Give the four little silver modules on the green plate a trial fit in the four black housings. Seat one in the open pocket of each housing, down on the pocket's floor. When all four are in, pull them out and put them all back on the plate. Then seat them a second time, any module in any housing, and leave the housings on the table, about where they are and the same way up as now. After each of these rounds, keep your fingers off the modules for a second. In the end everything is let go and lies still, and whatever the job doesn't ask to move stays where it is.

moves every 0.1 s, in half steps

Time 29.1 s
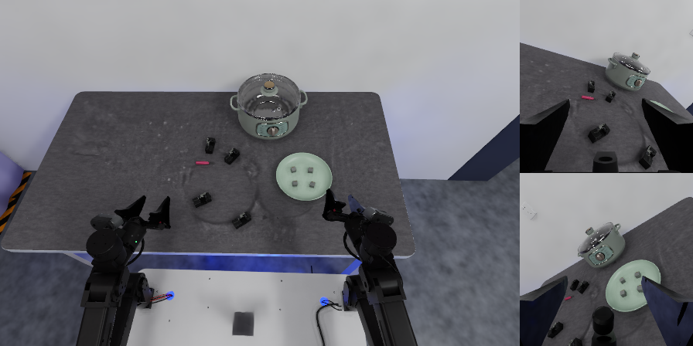C559 R552677341476517596579561509088 L428679340532513594588460476088

R493504512496498494488
R486508527493496489488
R479516543490492481482
R477520555490490477488
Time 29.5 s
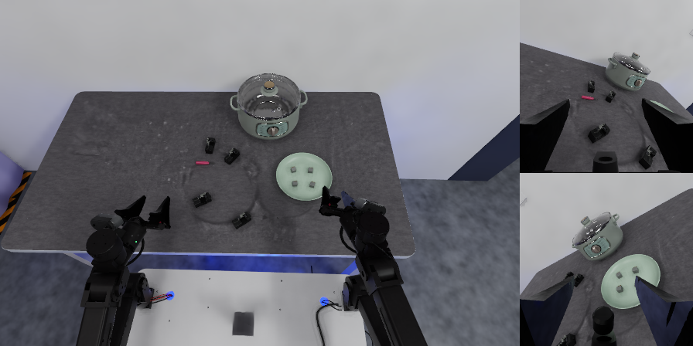C559 R549681347474527593583555507069 L428679340532513594588460476088

R474528558486488474482
R474530557489488472487
R475534555489488472482
R475536555487488472488
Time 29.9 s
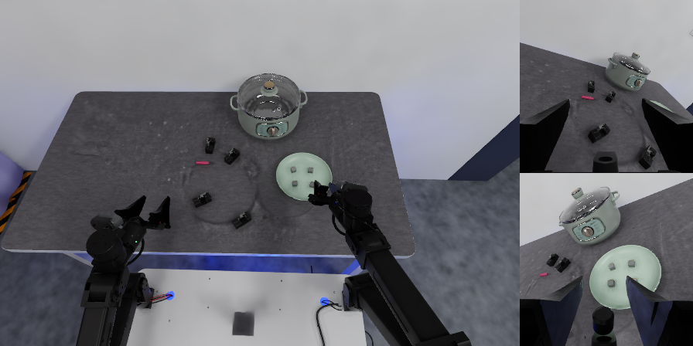C559 R544690357473543586591541508047 L428679340532513594588460476088

R475536555487488472482
R477540555487488472487
R477544555487486472492
R478544554486486474500
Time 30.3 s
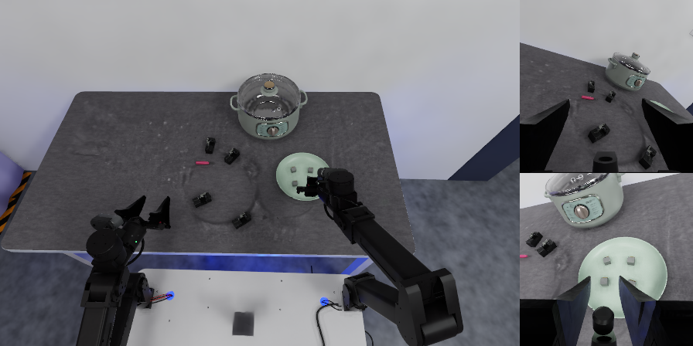C559 R539699367474557578596527513032 L428679340532513594588460476088

R476546553486488474500
R476550551485488473500
R489532530490492481500
R493530525491494484500
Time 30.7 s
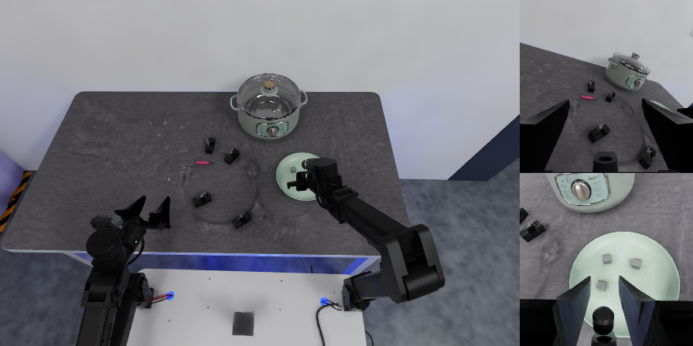C559 R535707374476566571597515519032 L428679340532513594588460476088

R489532528489494483500
R489536528488492481500
R494524517492494486500
R497522514495496490500
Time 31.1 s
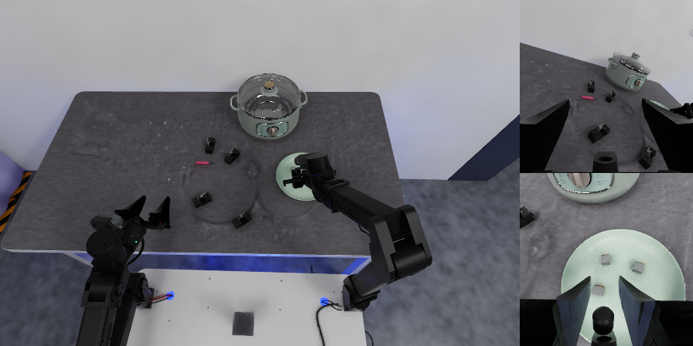C559 R533712378479572566597507522032 L428679340532513594588460476088

R497522514495498492500
R497522514495498492500
R498518512495498492500
R498516510495498492500
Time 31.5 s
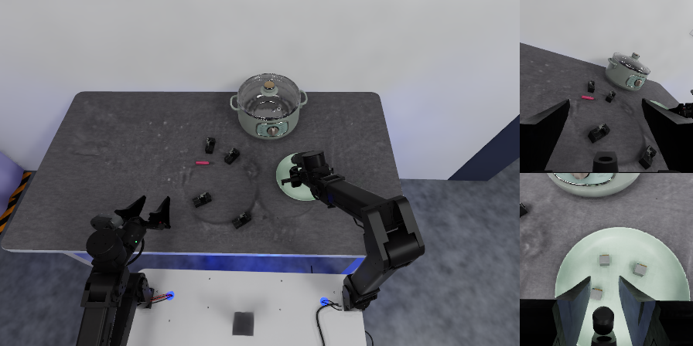C559 R533715381482575564597504523032 L428679340532513594588460476088

R499516508495498492500
R499516508496498494500
R499516508496498494500
R500512504
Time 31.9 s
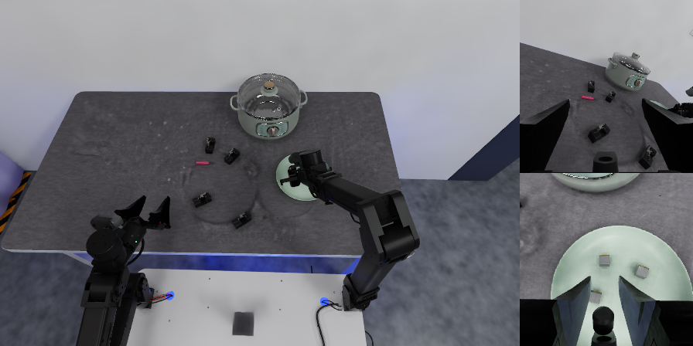C559 R532717382483577562597501525032 L428679340532513594588460476088

R501506503
R502504501
R502504501
R501504503
R501504503
hold
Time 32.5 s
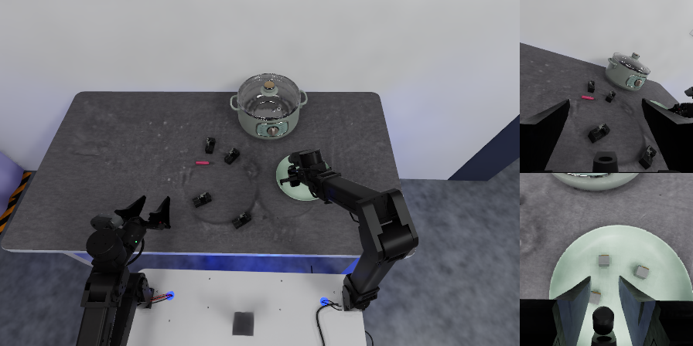C559 R532718382484577561597501525032 L428679340532513594588460476088

hold
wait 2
R498508506
R496516511500498500500
R494522517500496500500
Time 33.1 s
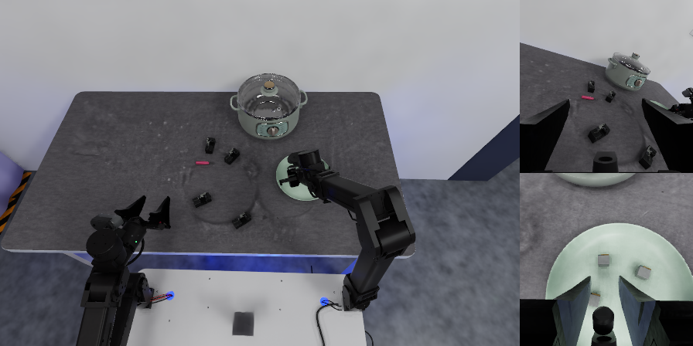C559 R532720383484578560597500525032 L428679340532513594588460476088

R492522522
R492514516
R493512512501496503500
R493510512
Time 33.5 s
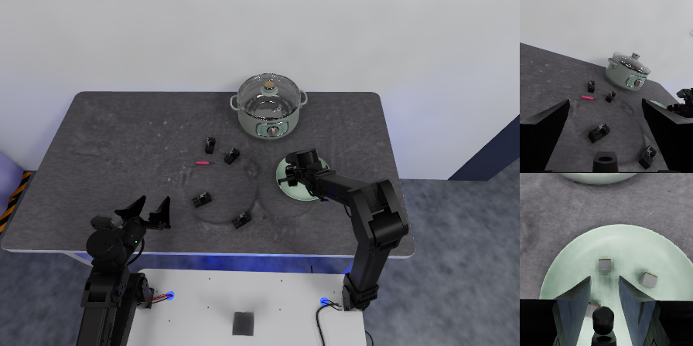C559 R531724386484578560596499527032 L428679340532513594588460476088

R494508511
R494506511501496503500
R494508511
R495508507
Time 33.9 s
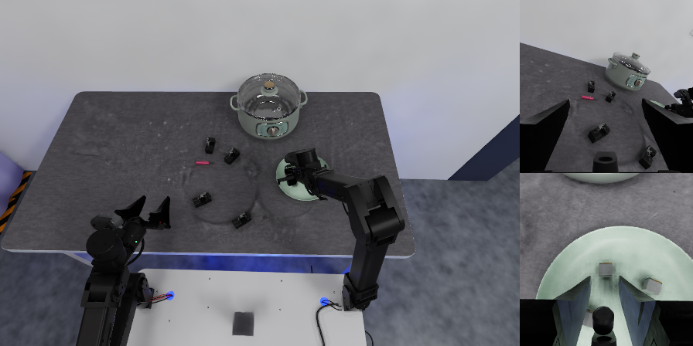C559 R530726387483578560596499528032 L428679340532513594588460476088

R495508507
R494508511
R496508509
R496502505
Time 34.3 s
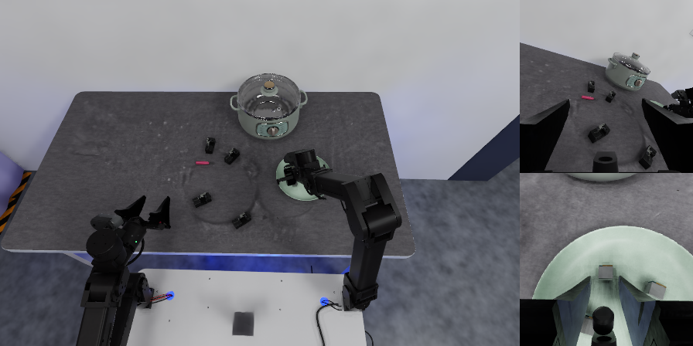C559 R530727388483578560596499528032 L428679340532513594588460476088

R497498503
hold
hold
hold
hold
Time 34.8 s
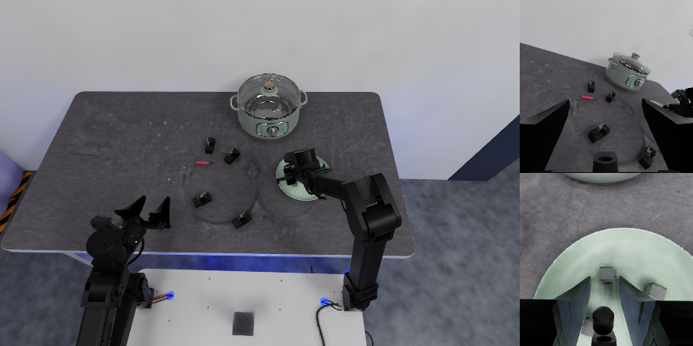C559 R530727389482578560596500529032 L428679340532513594588460476088

hold
hold
hold
R500502500500500500477
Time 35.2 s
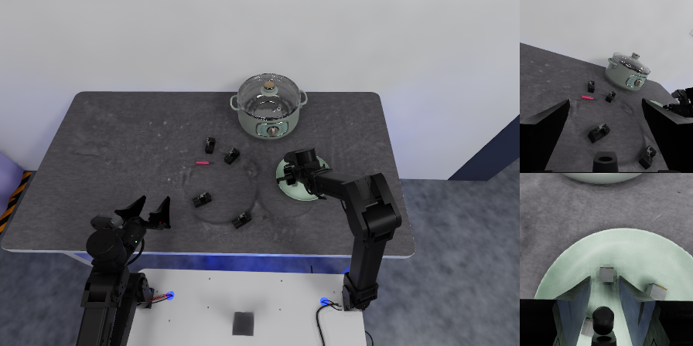C559 R530727389482578560596500529027 L428679340532513594588460476088

R500502500500500500477
R501500498500500500487
R501500498500500500493
R501490496500500500493
R502478494500500500493
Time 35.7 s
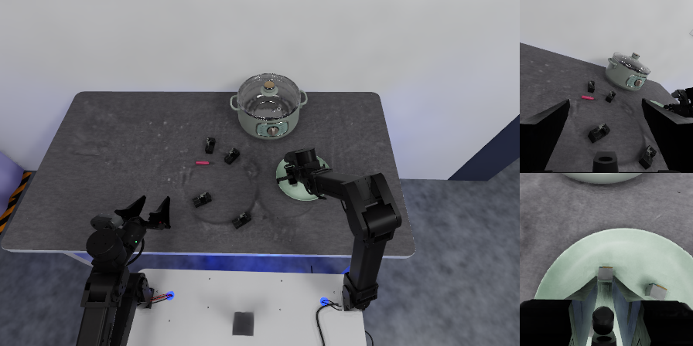C559 R530726389482578560596500529016 L428679340532513594588460476088

R493462485502498501490
R483454477504496501490
R466456466504496501490
R452464458504496500490
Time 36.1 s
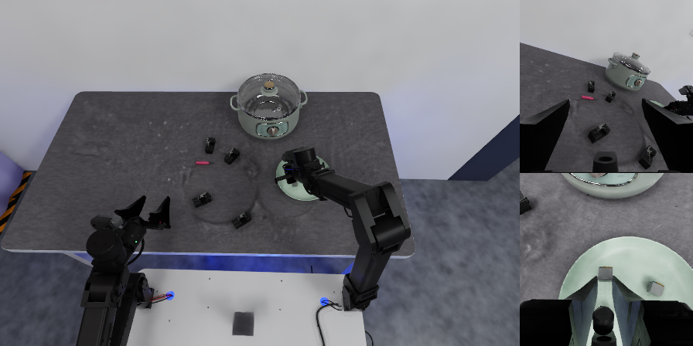C559 R525718385479575562595501532016 L428679340532513594588460476088

R446472456504498500490
R446476461506500502490
R446480462506500502490
R446482462506500502490
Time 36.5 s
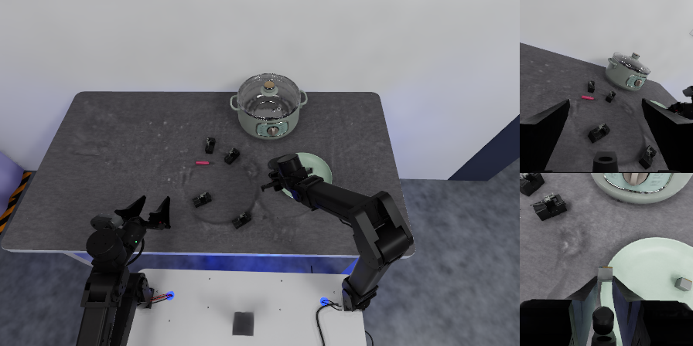C559 R514714377476573563594500535016 L428679340532513594588460476088

R445482464507500503490
R444484466507500503490
R442486467507500503490
R440486467507500503490
